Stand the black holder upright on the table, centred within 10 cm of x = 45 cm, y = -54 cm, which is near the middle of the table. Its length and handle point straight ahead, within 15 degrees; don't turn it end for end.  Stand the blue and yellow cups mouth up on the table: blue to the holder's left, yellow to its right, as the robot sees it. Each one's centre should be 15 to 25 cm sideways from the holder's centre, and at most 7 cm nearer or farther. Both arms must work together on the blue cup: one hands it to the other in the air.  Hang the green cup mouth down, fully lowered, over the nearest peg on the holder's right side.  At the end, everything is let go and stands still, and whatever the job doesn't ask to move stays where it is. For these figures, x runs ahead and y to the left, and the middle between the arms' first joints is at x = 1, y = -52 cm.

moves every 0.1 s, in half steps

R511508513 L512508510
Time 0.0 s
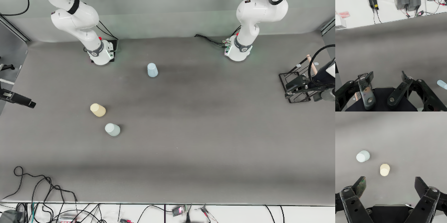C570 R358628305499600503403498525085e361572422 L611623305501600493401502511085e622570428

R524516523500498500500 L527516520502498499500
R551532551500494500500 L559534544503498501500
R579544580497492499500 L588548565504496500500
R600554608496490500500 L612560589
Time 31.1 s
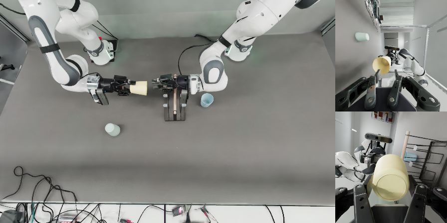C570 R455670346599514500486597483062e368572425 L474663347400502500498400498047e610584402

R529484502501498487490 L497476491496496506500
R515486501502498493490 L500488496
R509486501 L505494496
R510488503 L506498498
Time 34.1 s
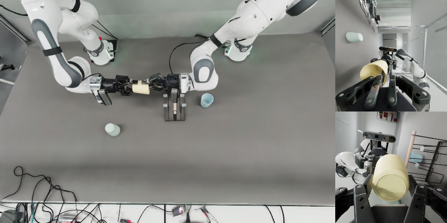C570 R458668346600510501490598483062e369572423 L462659346400501499499400500011e605587399

L491510493500500500485
L495500498500500500494
L500498500500500500495
R503496503 L501496502
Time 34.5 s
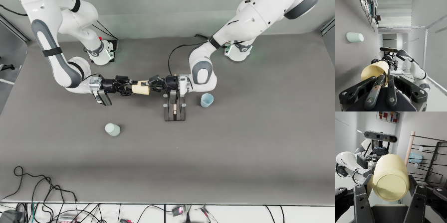C570 R457669346599510500490598484062e369572423 L461660345400500499500400499004e604589398

R504496505 L501496502
R504496505 L501496502
R504496505 L501496502
R504496505 L501496502
R504496505 L501496502
R504496505498498501524 L501496502
R504496505498498501524 L501496502
R504496505498498501524 L501496502
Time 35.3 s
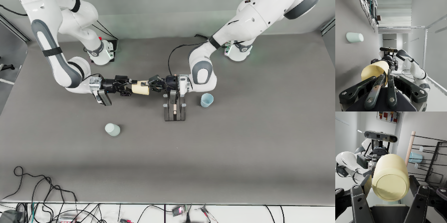C570 R458668346600510501491598484073e369572423 L461660345400500499500400499004e604589398

R501498504498500501517 L501498502
R496500501498500501506 L503500503
R491502499 L505500502
R490502497 L505500502
R490502497 L505500502
R490502497 L505500502
R491502499 L505500502
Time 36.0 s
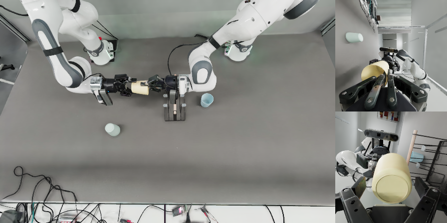C570 R458668346600510501491598483085e370572423 L460660345400500499500400499004e604589398

R491502499 L505500502
R494502502 L505500502
R497502503 L505500502
R498502505 L505500502
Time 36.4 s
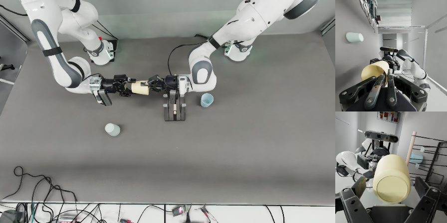C570 R458668346600510501491598483085e369572423 L461660345400501499499400499004e604589398

R481500505 L504498500
R461498504 L504496500
R423496501500498504500 L501502502495504493496
R392490497498496505500 L500510504493506488496
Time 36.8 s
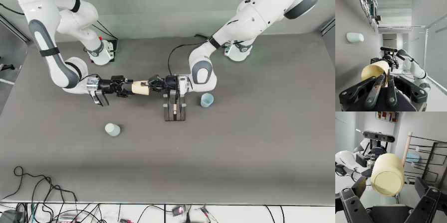C570 R452670345599512501488598482085e368572423 L461661345400501498499400500004e604588398

R388498480492490520500 L493526511487514471496
R396508462487484535500 L485540518480522456496
R420520444484478549500 L477548519475526445496
R441530428484476559500 L470550517472526442496
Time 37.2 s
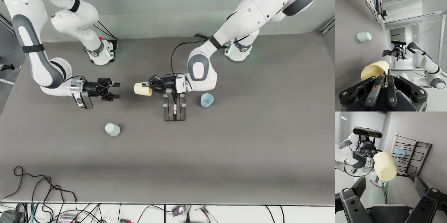C570 R434673341595530506473592472085e364572425 L461667348403523507478403510004e601587401

R455538419481476565500 L467554514471526438496
R458546415481474565500 L466558513471528438496
R459554413482474566500 L467562510471526438496
R458564411482474566500 L470564507469526439496
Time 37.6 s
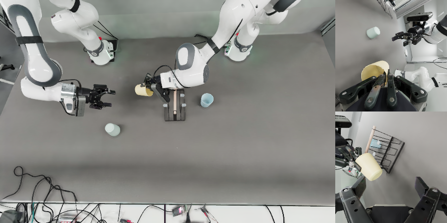C570 R423677331579560512449574456085e364572424 L458675351417554515451418529004e594587406

R460570408483474568500 L472568506469526439496
R461574406483476568500 L472570506469526439496
R461572406483476568500 L471574509471528438496
R460570404482476566500 L469580507471528438496
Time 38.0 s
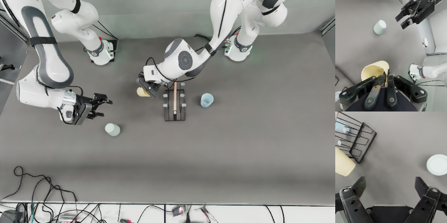C570 R414685319552585512435548441085e369574418 L456681354441580513433442547004e584589411

R459572406480476567500 L467590504472528436496
R459574406480476567500 L466598500472528436496
R465590417481478565500 L464604496469530435496
R471602428482480562500 L463608492469530435496
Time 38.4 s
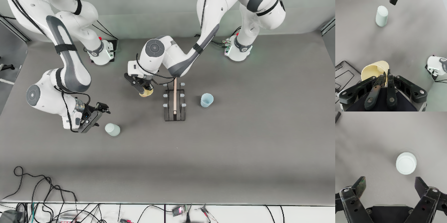C570 R406694308520598505433518428085e375578412 L454689358470595508428472563004e573596414

R484602446486484550500 L465618487467528435496
R494594462489488538500 L467628485466526436496
R501566474494494524500 L473632478470520449496
R503538480497498516500 L478632474475516462496
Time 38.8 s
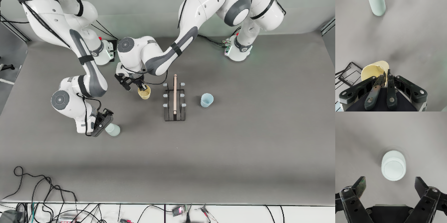C570 R404707305503600501437502423085e381582407 L451702361498600499433499574004e559613415

R503516484499502509500 L484616470483510477496
R503506484498502507500 L496598467486504484496
R503506486498504507500 L503566469489502487496
R505508490500502506500 L507542474490502489496
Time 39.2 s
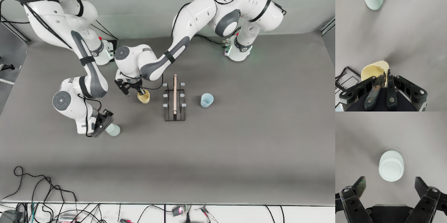C570 R404707303502600500436501423085e382583406 L449713359502600497434504575004e554625415

R507510491500502506500 L508528480490502491496
R506510493 L509526484490504491496
R502510495 L512530485490504489496
R499506498 L512532487490504489496
